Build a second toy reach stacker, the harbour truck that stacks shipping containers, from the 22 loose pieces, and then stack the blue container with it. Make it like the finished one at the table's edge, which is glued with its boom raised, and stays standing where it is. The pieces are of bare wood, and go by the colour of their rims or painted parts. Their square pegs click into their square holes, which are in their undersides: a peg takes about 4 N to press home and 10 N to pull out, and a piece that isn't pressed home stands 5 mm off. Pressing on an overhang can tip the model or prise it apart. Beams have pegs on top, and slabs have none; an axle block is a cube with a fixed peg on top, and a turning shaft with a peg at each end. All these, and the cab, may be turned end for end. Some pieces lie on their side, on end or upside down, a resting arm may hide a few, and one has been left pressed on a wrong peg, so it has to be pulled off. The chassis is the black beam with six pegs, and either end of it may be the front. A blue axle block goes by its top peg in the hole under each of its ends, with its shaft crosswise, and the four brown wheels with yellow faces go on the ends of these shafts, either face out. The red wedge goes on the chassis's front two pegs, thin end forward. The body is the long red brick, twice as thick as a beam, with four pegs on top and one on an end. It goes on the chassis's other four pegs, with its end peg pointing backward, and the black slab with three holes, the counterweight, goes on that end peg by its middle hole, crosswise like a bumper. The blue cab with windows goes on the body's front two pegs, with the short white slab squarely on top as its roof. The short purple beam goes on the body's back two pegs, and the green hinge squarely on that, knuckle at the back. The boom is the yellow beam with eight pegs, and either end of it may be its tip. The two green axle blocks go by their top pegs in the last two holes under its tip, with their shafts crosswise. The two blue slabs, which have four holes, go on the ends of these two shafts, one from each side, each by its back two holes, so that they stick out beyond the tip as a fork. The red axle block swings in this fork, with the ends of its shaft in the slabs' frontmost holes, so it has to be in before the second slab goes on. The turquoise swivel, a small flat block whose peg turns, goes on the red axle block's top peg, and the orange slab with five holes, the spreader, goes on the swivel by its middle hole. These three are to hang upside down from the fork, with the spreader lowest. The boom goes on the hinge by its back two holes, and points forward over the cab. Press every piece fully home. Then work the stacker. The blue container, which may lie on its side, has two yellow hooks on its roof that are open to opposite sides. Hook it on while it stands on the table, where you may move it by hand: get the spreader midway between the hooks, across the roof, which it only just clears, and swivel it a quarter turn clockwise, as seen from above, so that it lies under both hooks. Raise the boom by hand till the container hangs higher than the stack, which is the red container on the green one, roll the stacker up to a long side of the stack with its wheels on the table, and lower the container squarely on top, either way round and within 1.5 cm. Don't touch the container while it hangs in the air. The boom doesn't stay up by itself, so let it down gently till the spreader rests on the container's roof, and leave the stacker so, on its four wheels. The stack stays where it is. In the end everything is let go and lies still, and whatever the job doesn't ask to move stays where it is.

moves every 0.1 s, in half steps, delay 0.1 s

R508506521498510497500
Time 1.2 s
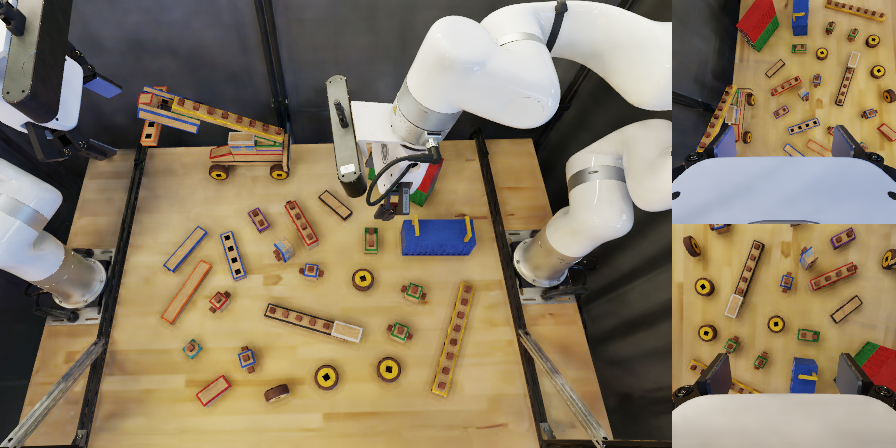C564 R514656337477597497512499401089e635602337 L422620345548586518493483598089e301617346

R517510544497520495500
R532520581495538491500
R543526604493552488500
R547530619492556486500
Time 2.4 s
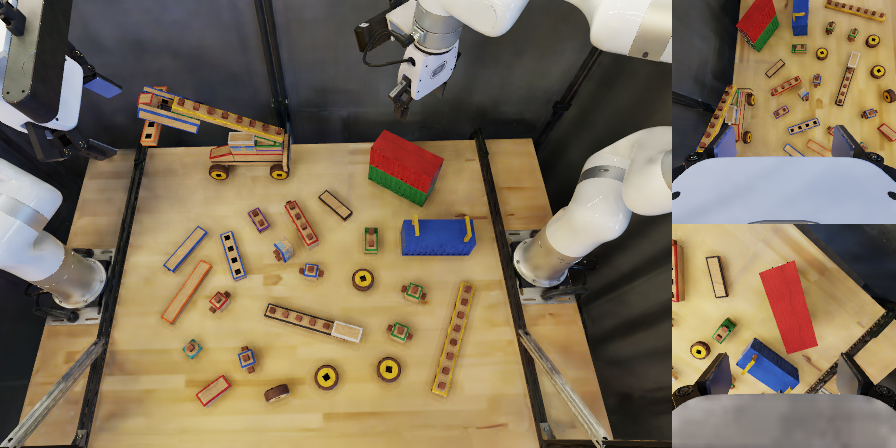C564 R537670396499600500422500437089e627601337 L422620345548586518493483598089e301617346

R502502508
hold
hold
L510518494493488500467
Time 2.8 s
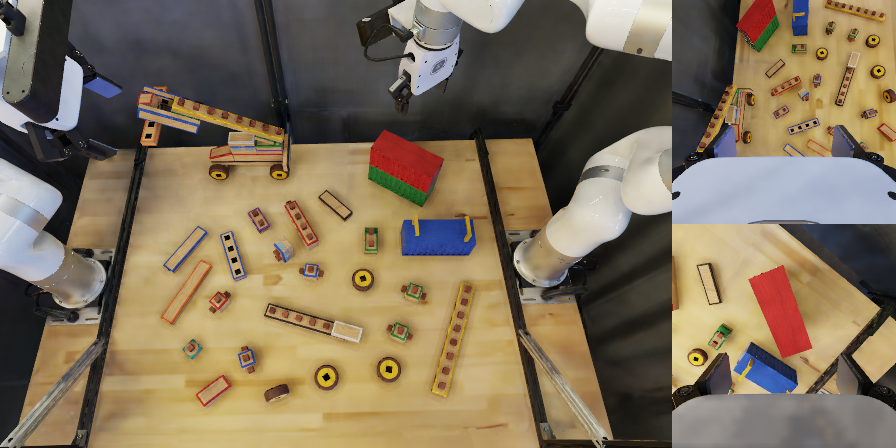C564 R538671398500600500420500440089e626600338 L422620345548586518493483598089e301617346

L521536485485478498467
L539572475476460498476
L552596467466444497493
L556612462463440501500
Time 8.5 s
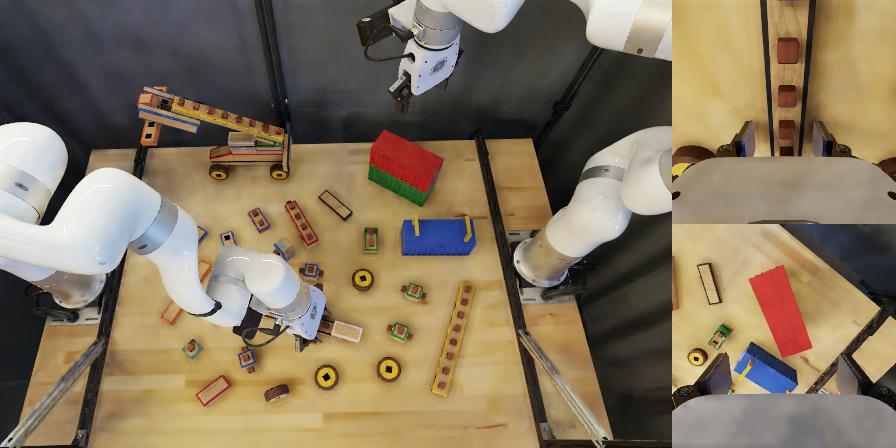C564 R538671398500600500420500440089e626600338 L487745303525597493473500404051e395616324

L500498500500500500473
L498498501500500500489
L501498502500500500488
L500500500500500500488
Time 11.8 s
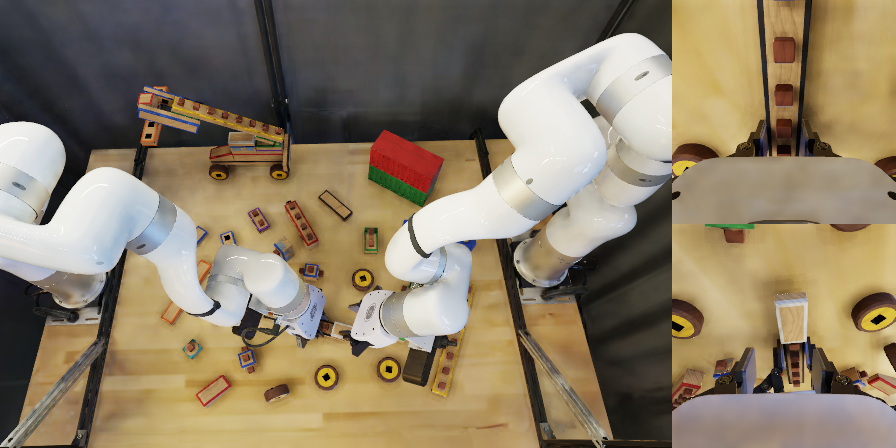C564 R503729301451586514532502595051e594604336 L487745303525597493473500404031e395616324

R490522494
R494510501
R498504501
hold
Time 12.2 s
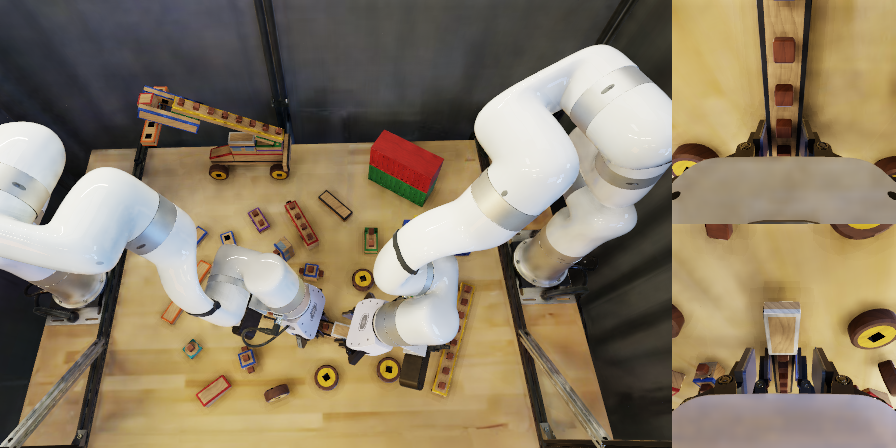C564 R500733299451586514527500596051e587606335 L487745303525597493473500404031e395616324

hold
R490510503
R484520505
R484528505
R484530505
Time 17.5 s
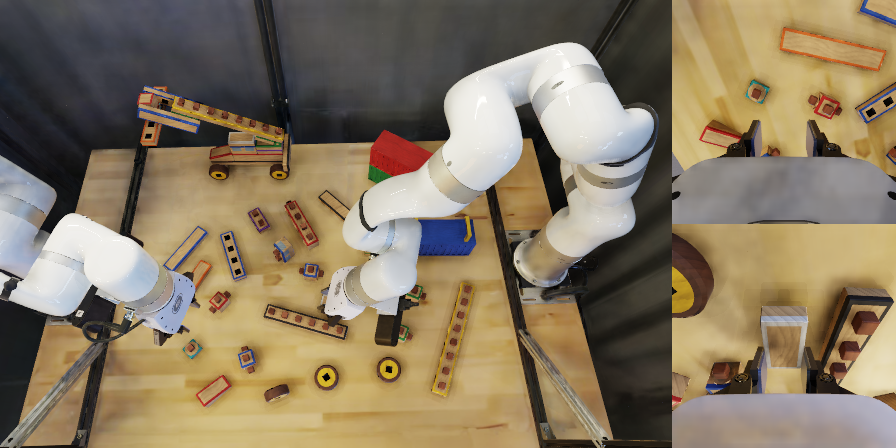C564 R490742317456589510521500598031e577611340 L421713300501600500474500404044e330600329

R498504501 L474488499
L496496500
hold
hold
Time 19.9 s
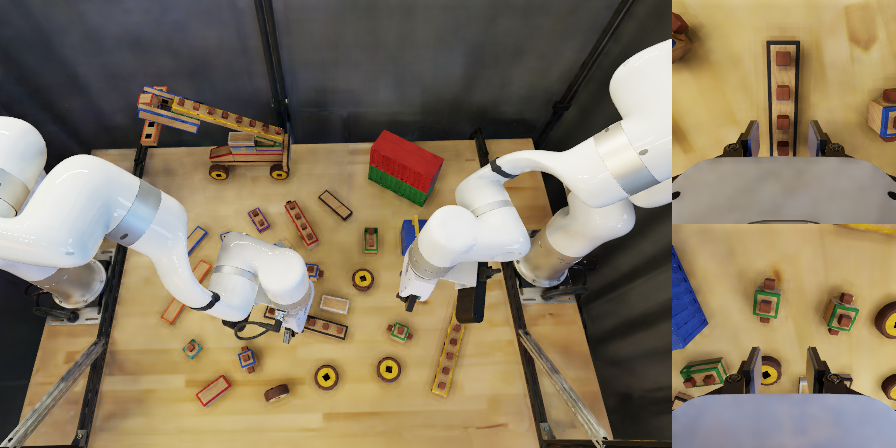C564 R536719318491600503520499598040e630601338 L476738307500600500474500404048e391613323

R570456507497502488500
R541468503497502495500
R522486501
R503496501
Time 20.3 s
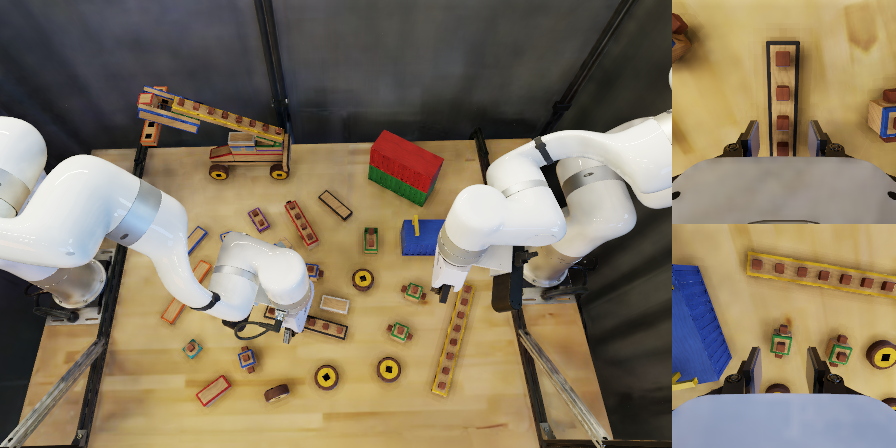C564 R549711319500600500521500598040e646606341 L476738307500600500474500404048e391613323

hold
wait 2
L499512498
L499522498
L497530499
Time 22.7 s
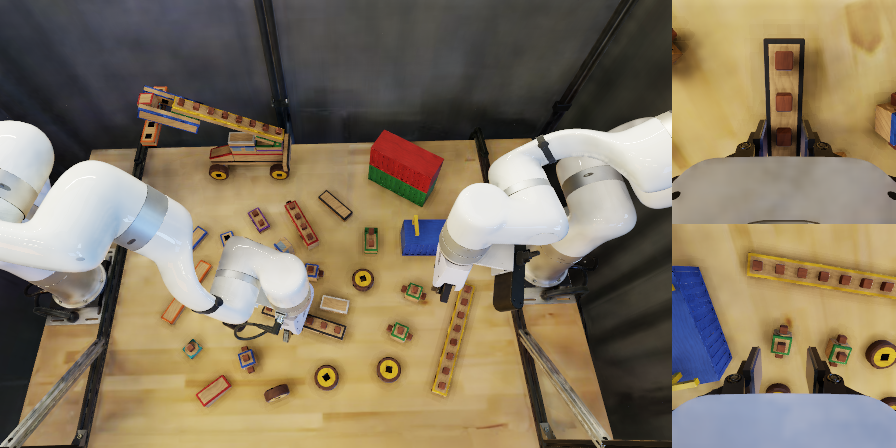C564 R550711320500600500521500598040e647606341 L475741307499600501467500405031e392614323

L512456521499572498490
L508466521499580498490
L511468522499586498490
L508470521500588500490
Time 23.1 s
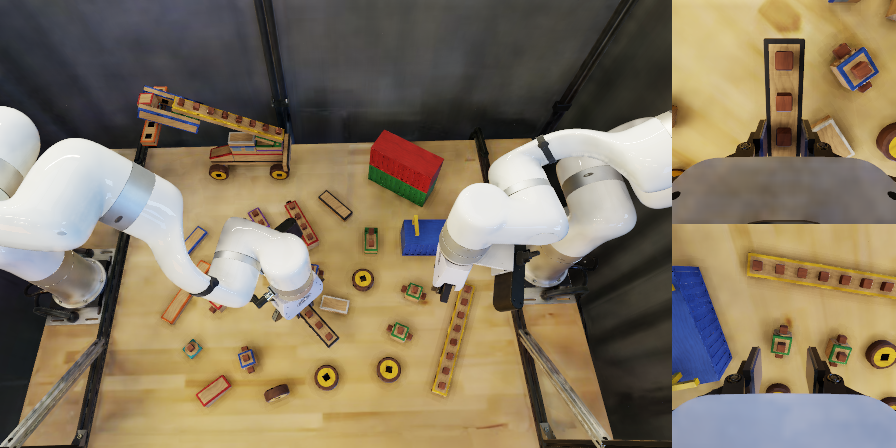C564 R550711320500600500521500598040e647606341 L477733311500600501427500432031e388611326

L511470522499586498490
L508478518499576498490
L506488518500568500490
L503516510500542500490
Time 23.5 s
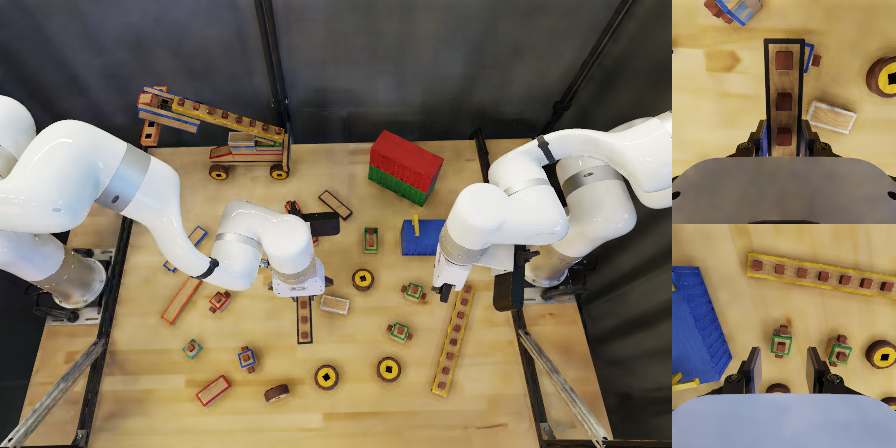C564 R550711320500600500521500598040e647606341 L479728317500600501400500500031e387610330

L504538502500514500490
L496538500499506503490
L497524499
L500510500
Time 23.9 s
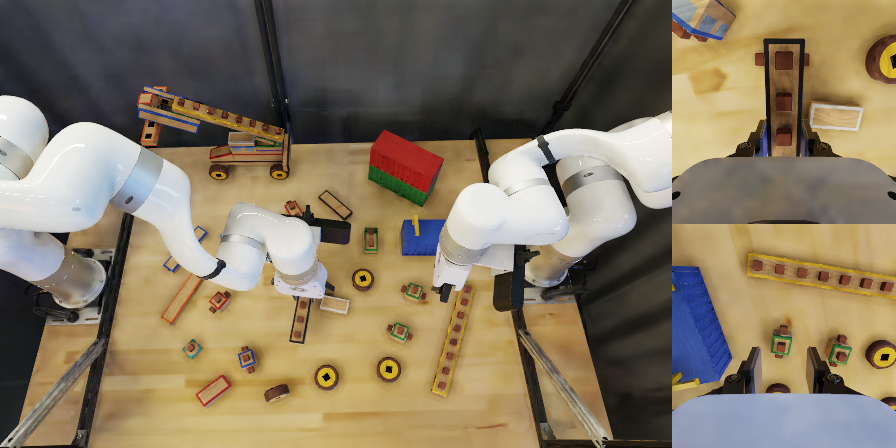C564 R550711320500600500521500598040e647606341 L479733318500600500401500513031e390612331

L498504501
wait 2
L499500498
L496502498
L497504499
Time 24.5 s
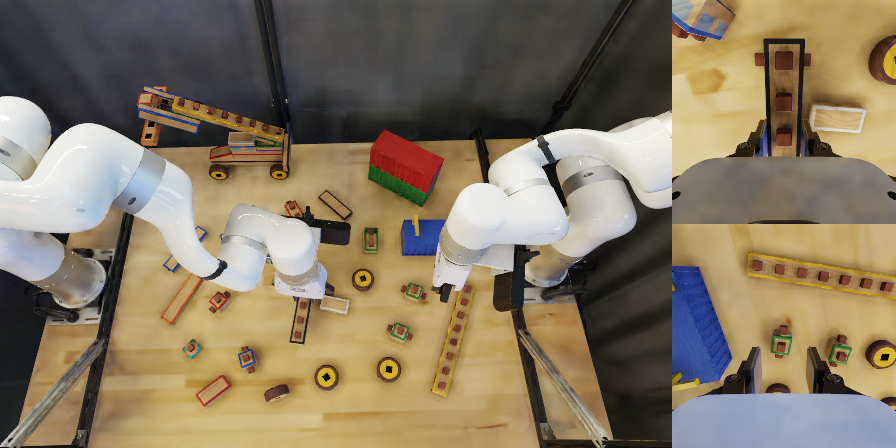C564 R550711320500600500521500598040e647606341 L479734318500600500401500513031e390612331

L500506500
L500508500
L497510499
L497506499
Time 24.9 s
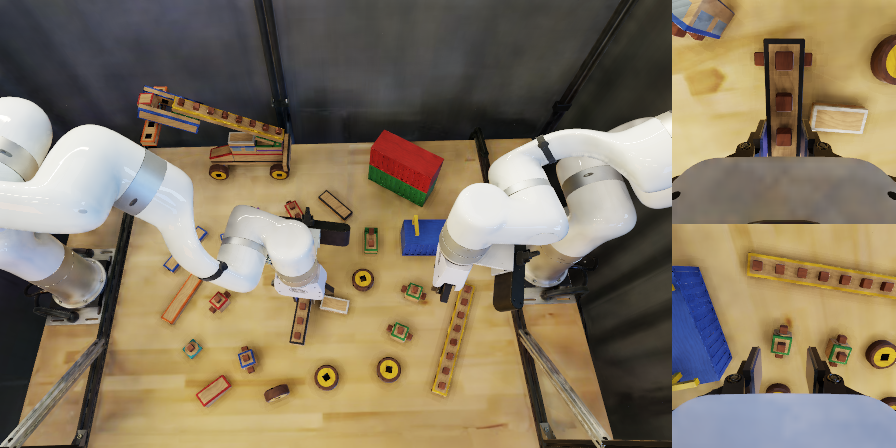C564 R550711320500600500521500598040e647606341 L479735318500600500401500513031e390613331

L497504499
hold
hold
L500504500
L500508500
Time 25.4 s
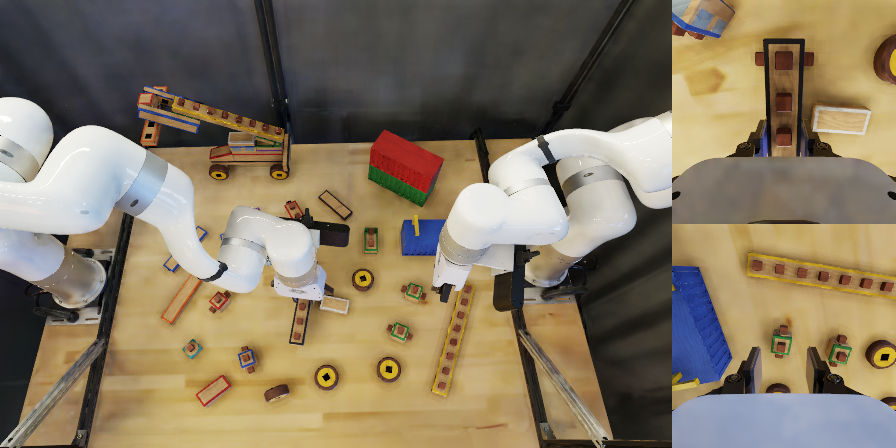C564 R550711320500600500521500598040e647606341 L479736318500600500401500513031e391613331

L500510500
L498510501
L497508499
L497506499
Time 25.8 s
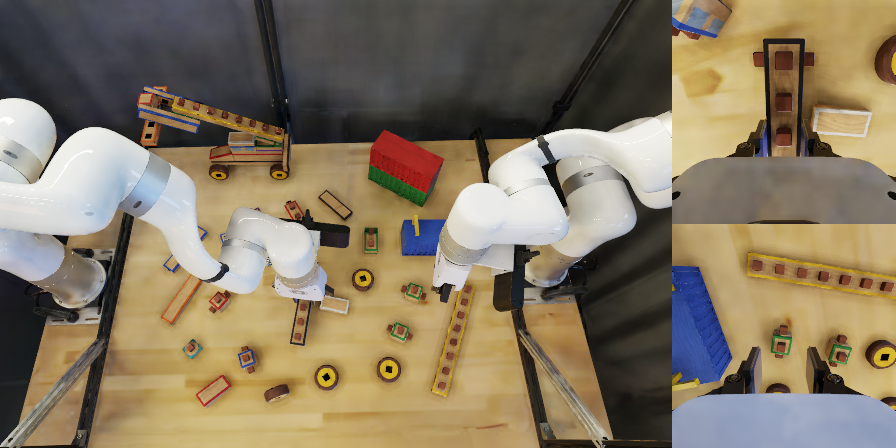C564 R550711320500600500521500598040e647606341 L479737318501600500401501513031e391613331

L496504500
L496504500
L497504499
hold
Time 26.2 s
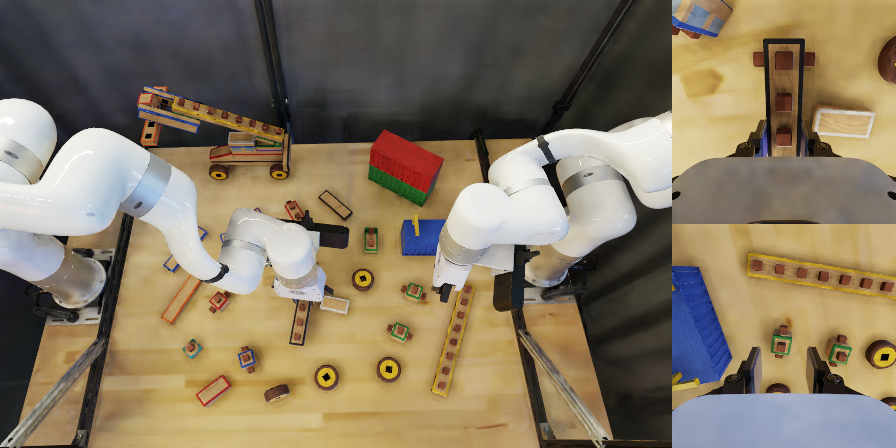C564 R550711320500600500521500598040e647606341 L479738318500600500401500513031e392613331

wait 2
L497504499
L496506500499500503490
L496504500
L497504499
L497504499
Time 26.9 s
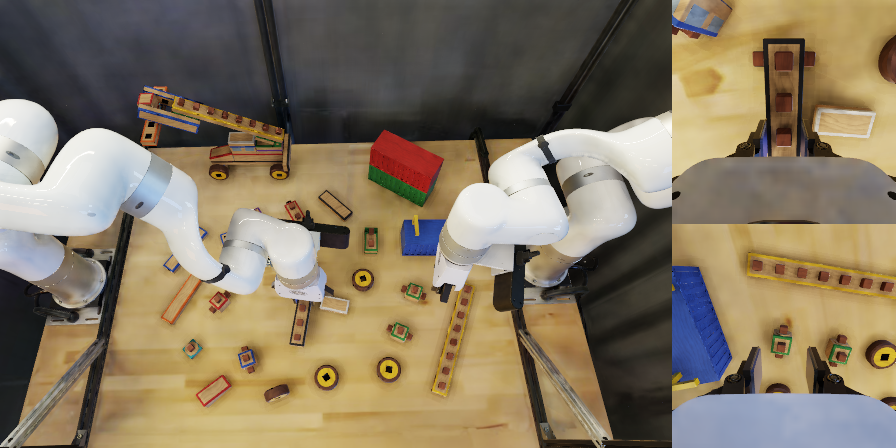C564 R550711320500600500521500598040e647606341 L479738318500600500401500513031e392613331

L498504501
L497504502
L496504500
L498504501
L498502501
L498500501
L498498501
L499480498
L502462499
L502446487500514496490
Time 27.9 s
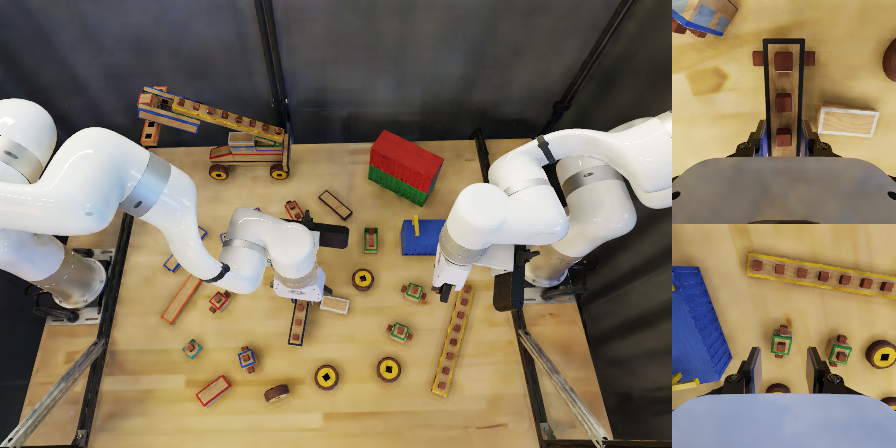C564 R550711320500600500521500598040e647606341 L478736318498600500401498513031e391613331

L497440476499528498490
L486458453498554501490
L484476438497576499490
L472490426498582501490
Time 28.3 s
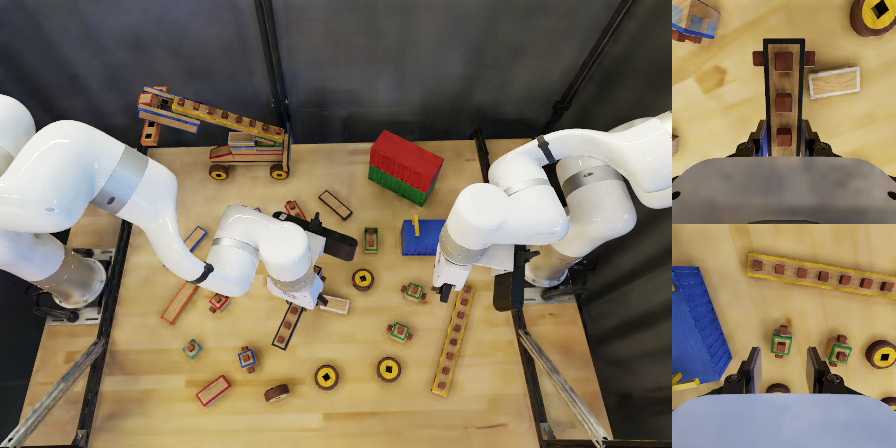C564 R550711320500600500521500598040e647606341 L476727311498600500411499545031e386610330

L473492423497584499490
L475500431497574502490
L479510441497562502490
L488528465498536501490
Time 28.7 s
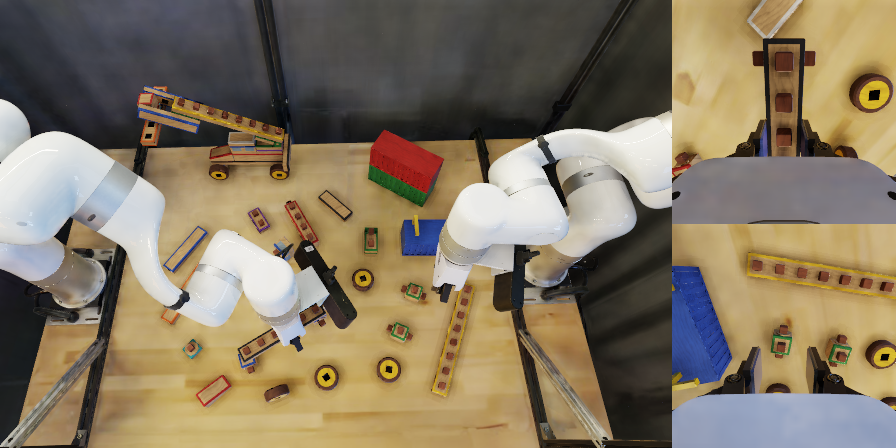C564 R550711320500600500521500598040e647606341 L471726296497600499452499588031e385609328

L493544484500514500490
L493538497
L494524501
L500508500
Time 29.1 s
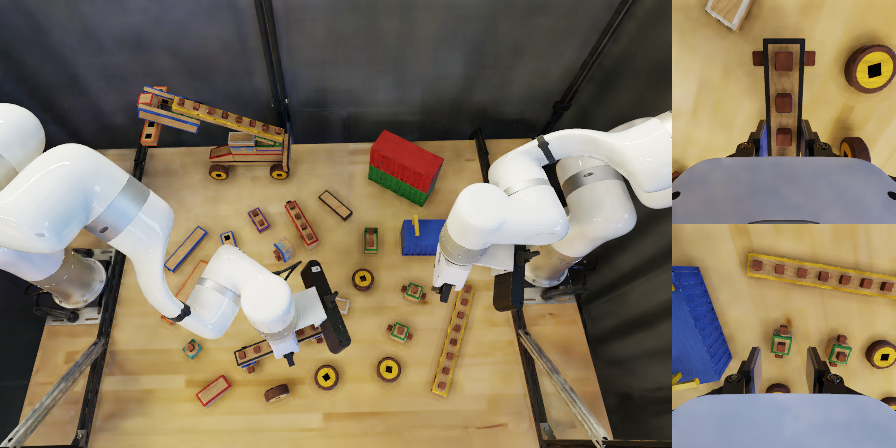C564 R550711319500600500521500598040e647606341 L469733293497600499463500593031e388611328

hold
hold
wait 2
L500502500
L500504500
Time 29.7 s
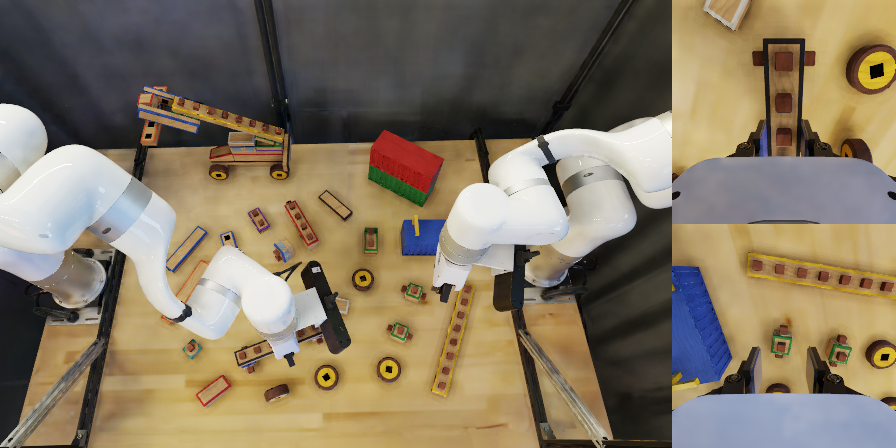C564 R550711319500600500521500598040e647606341 L469734293497600499463500593031e389611328

L500506500
L500508500
L500510500
L498506501
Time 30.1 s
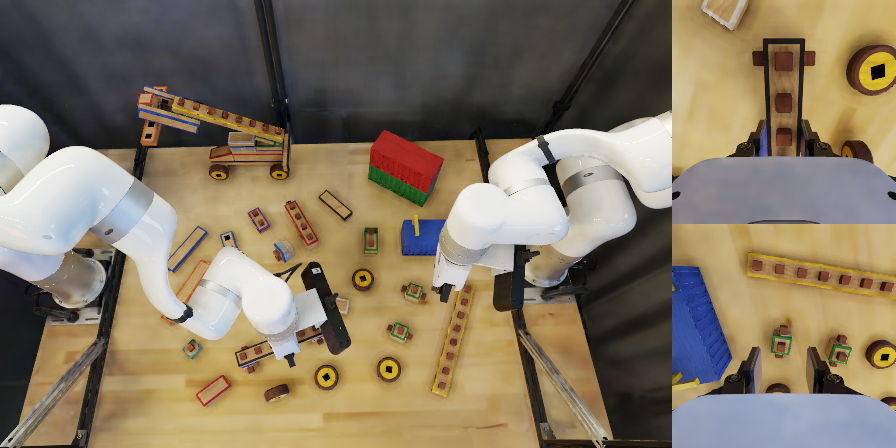C564 R550711319500600500521500598040e647606341 L469735293497600499463500593031e389612328

hold
hold
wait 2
L501504502
L500508500
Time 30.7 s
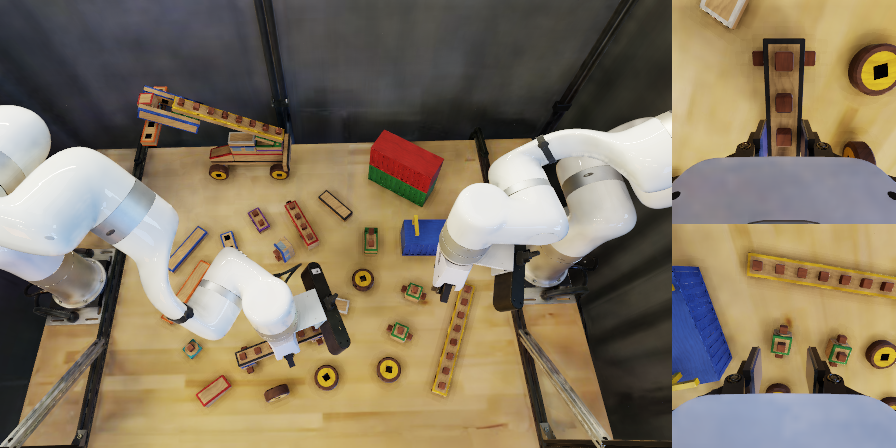C564 R550711319500600500521500598040e647606341 L469736293497600499463500593031e390612328

L498510501
L498510501
L498510501
L497508502499500503490
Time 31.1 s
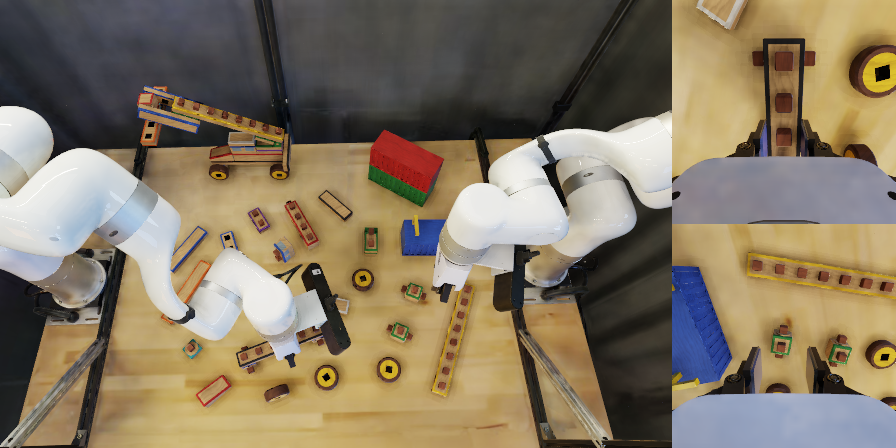C564 R550711319500600500521500598040e647606341 L469737293497600499463500593031e390612328

L494508501
L495506503
L495506503
L497506502
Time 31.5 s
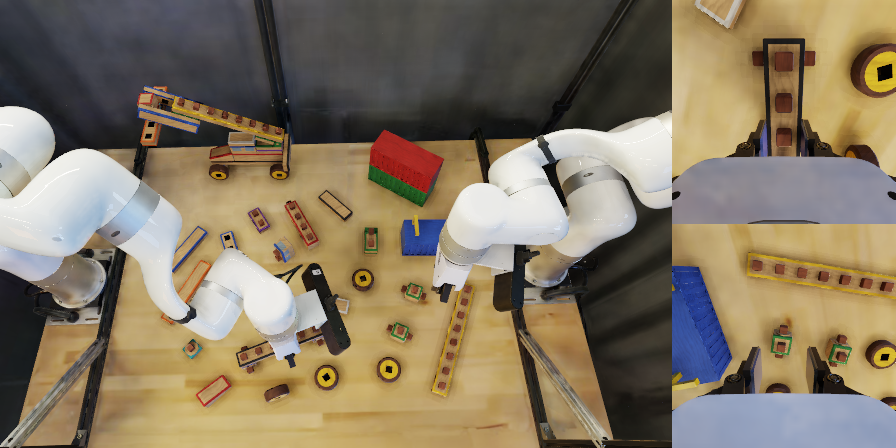C564 R550711319500600500521500598040e647606341 L469738293497600499463500593031e391613328

L496506500
L496506500
L495506503
L495506503
L497506502
L497506502
L494508501
L492510502502500503490
L493510504
L495510503
L493510504
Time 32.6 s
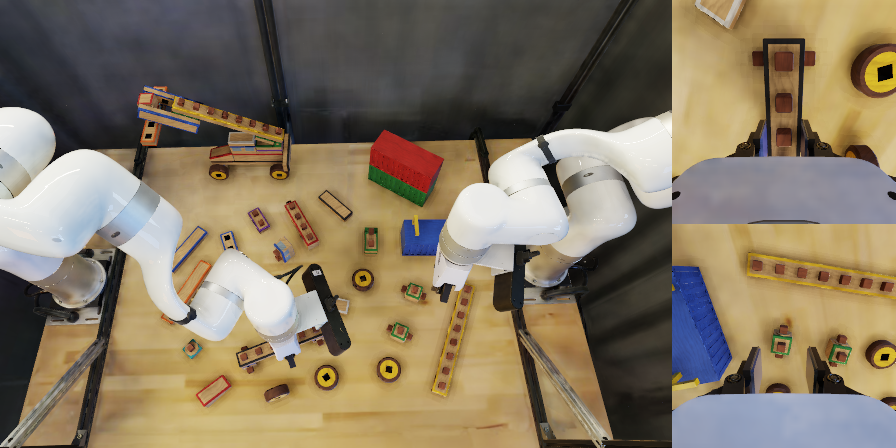C564 R550711319500600500521500598040e647606341 L469738293497600499463499593031e391613328

L493510504
L492510502
L492510502
L493510504
L493510504
L494506501499500503514
L495504499501502502510
L497502499500500500507
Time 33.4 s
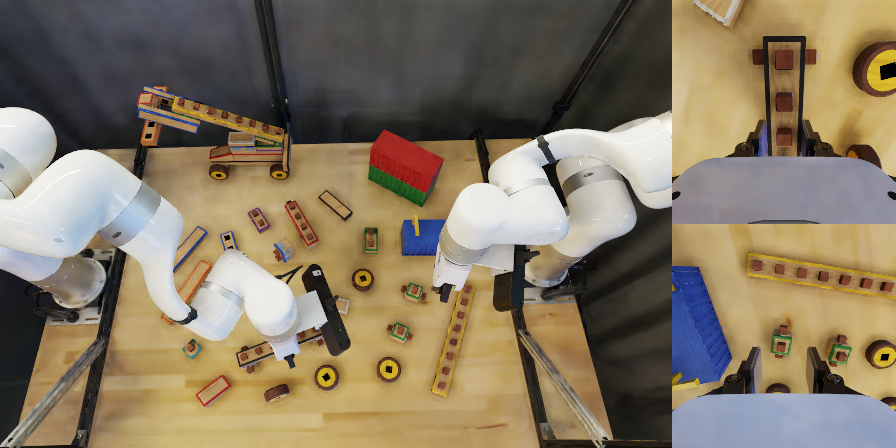C564 R550711319500600500521500598040e647606341 L469738293496600499464499593036e391613328

hold
L495506499
L492510498
L491512496501500497500
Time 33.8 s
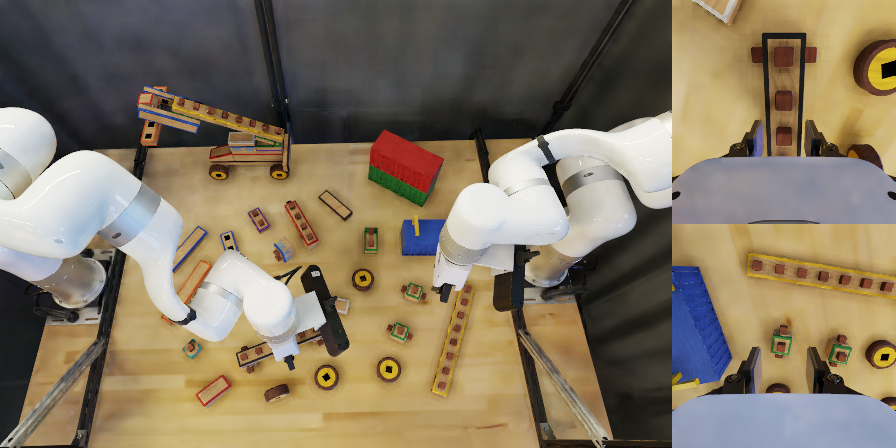C564 R550711319500600500521500598040e647606341 L468739293496600499463499593040e391613328

L491514496
L490508499500500500479
L497502502500500500478
L500500500500500500485
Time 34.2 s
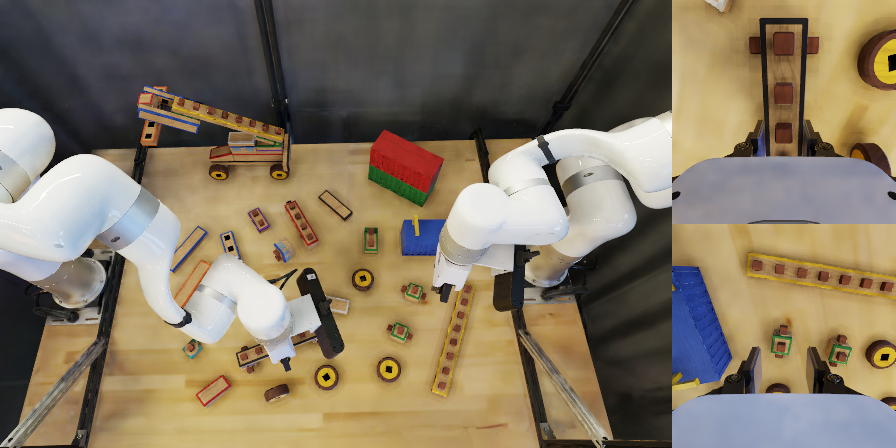C564 R550711319500600500521500598040e647606341 L467741292498600499463500593033e391613328

L500500500500500500488
L500500500500500500488
L500500500500500500488
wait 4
R484510505500512500530 L500492500
R468520509500524500530 L500482500
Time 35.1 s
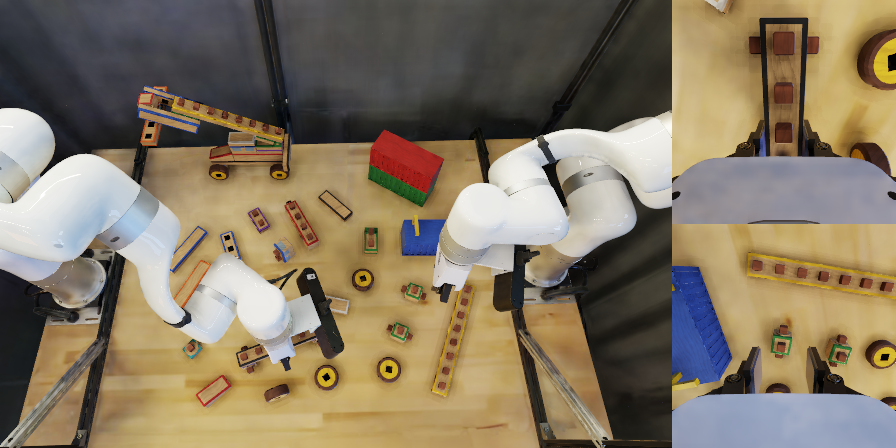C564 R549711320499600500523500597045e645606340 L466741292498600499463500593031e390612328

R442540516501544497520 L502446503
R420554522501562497505 L501416506
R414564523500564496500 L509388511
R409566524499566498500 L507378519
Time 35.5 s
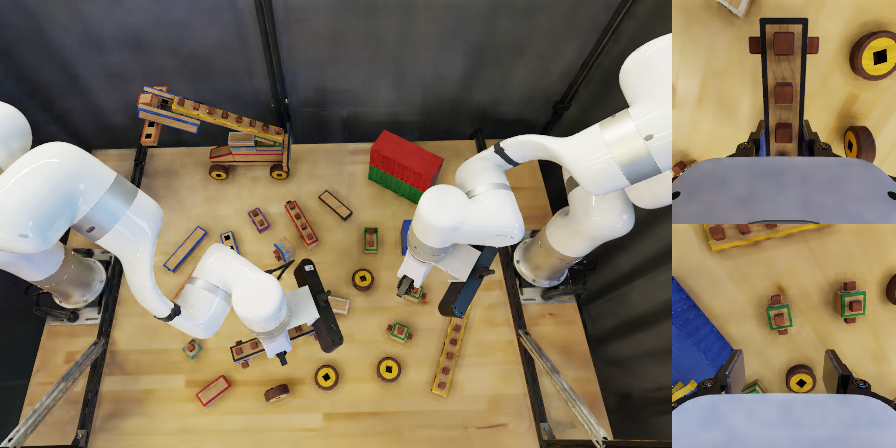C564 R537718323499600500553500585069e630601337 L466731293496600499463499593031e385609328

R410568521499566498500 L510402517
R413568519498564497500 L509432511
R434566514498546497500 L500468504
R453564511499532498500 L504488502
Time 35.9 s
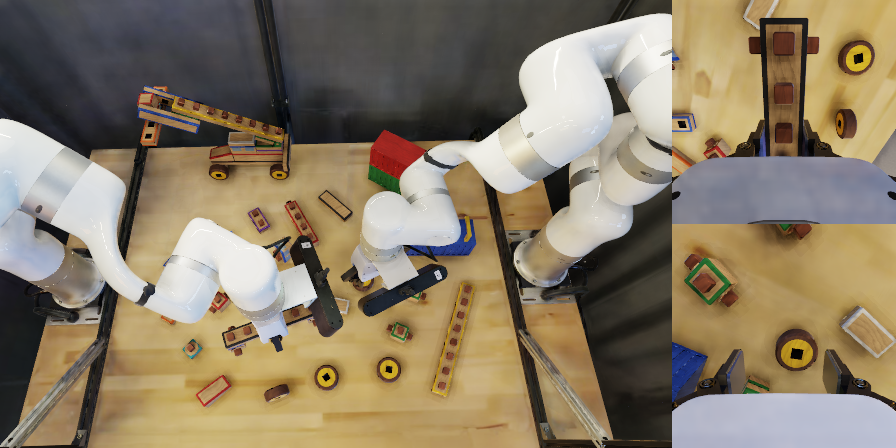C564 R517731329499600501589500546069e600601341 L466712296497600499464500593031e375604327

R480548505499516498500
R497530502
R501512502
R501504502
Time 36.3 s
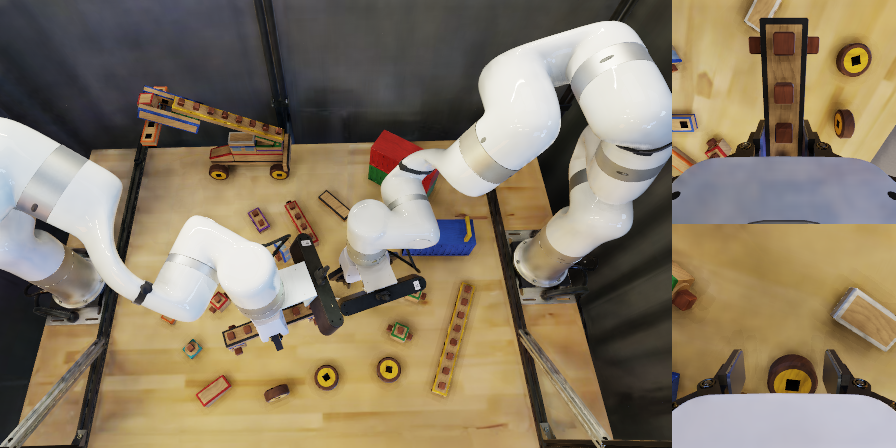C564 R511741330500600500594500534069e588605344 L466711297498600499463500593031e374604327

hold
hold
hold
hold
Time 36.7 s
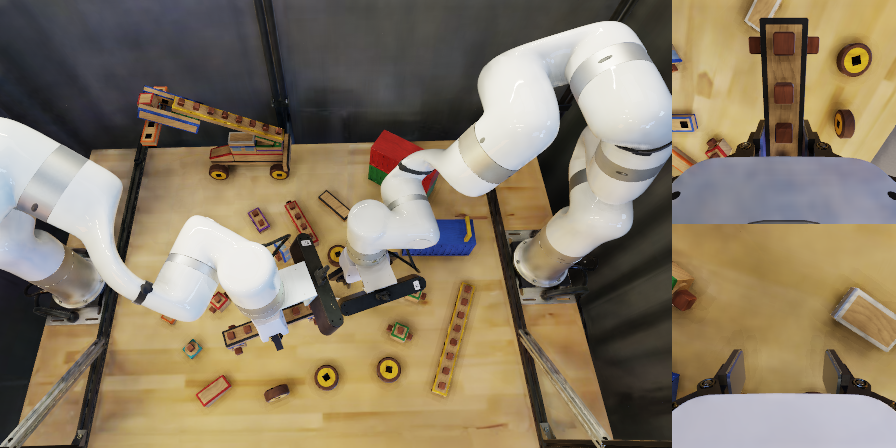C564 R511741330500600500594500534069e588606344 L466711297498600499463500593031e374604327

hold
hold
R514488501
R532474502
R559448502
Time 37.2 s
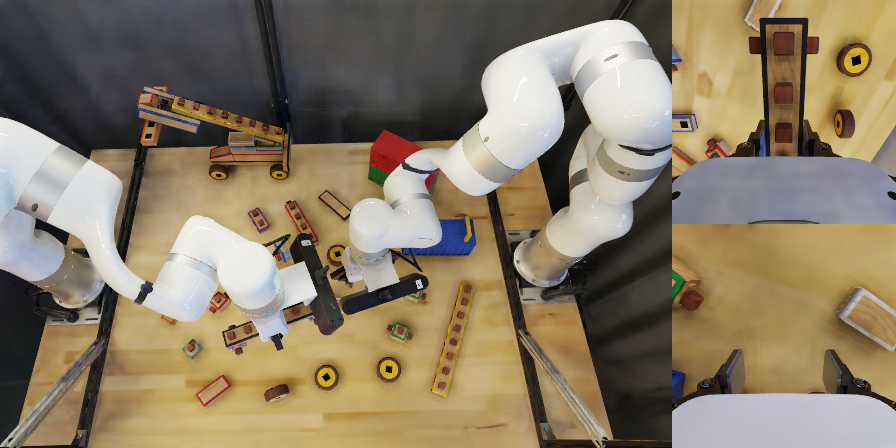C564 R514740331500600500594500533069e592604343 L466711297498600499463500593031e374604327

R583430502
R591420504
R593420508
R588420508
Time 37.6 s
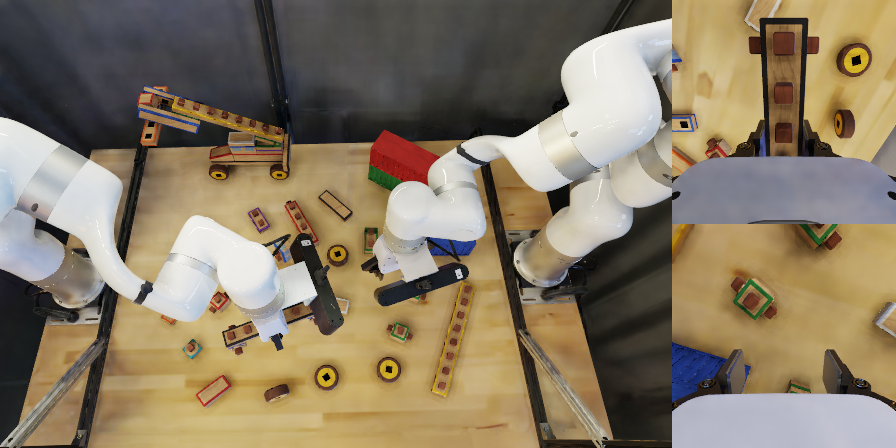C564 R532726331502600500594499534069e616601338 L466711297498600499463500593031e374604327

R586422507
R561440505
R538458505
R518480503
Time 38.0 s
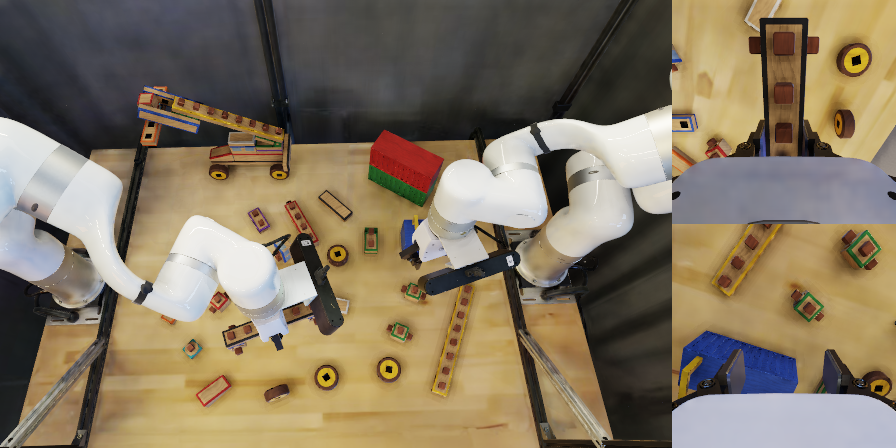C564 R548713332501600501594499534069e645606334 L466711297498600499463500593031e374604327

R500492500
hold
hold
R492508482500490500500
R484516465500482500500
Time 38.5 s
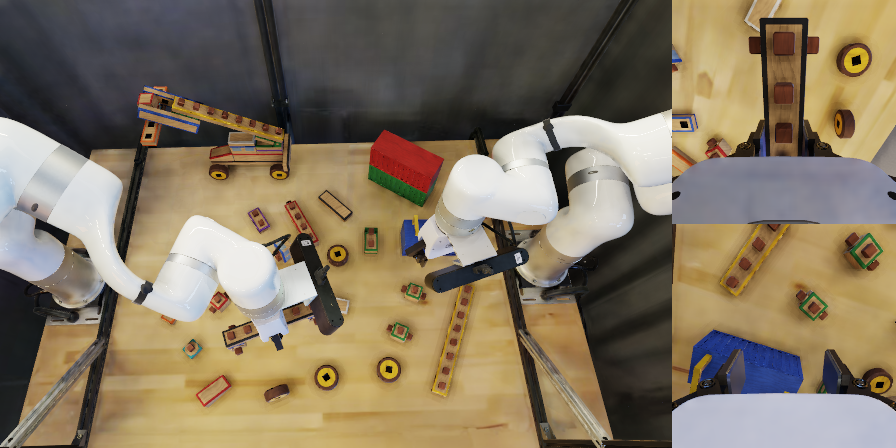C564 R548711332500600500594500535069e647607334 L466711297498600499463500593031e374604327

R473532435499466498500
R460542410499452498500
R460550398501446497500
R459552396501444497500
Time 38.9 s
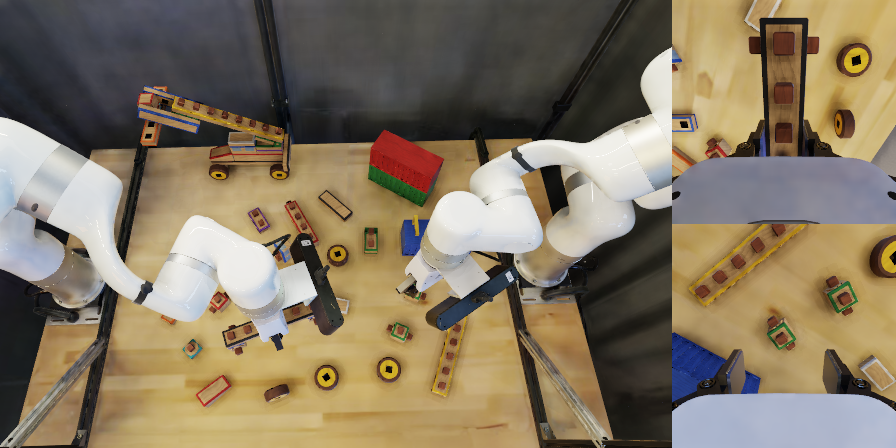C564 R542716319499600500583501556069e636603337 L466711297498600499463500593031e374604327

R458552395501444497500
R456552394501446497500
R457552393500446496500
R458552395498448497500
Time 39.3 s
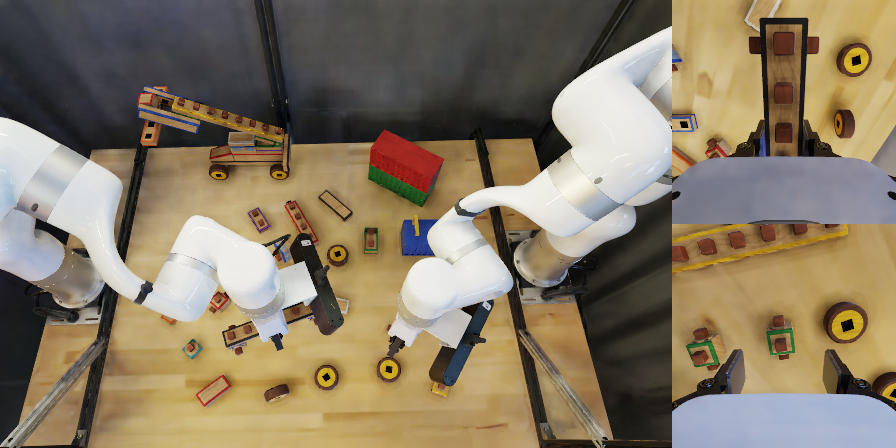C564 R531728295499600501548499588069e607601336 L466711297498600499463500593031e374604327

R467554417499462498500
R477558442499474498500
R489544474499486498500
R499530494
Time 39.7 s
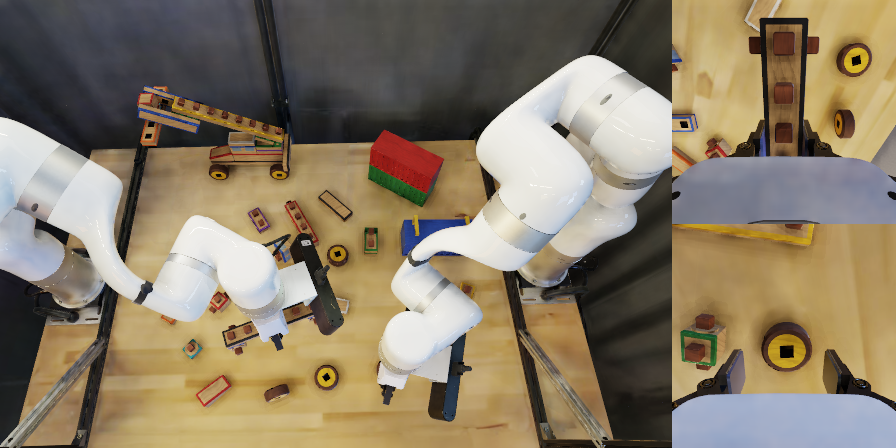C564 R525739280499600501523500597069e587606333 L466711297498600499463500593031e374604327

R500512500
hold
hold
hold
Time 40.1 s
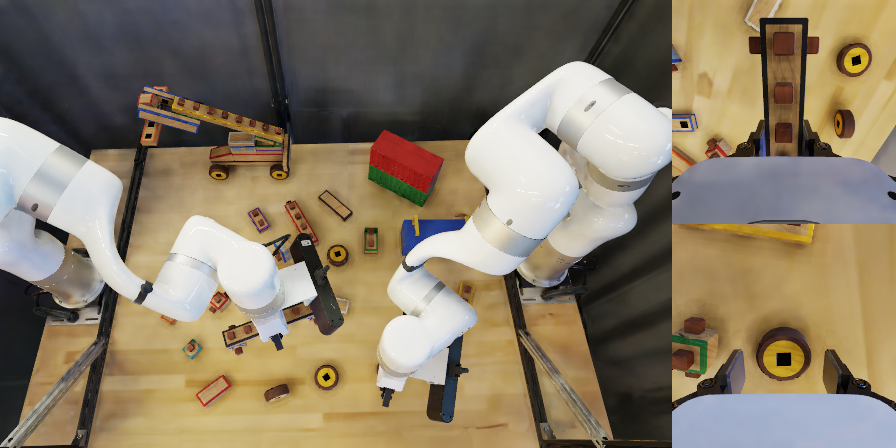C564 R525741280500600501522500598069e584608332 L466711297498600499463500593031e374604327

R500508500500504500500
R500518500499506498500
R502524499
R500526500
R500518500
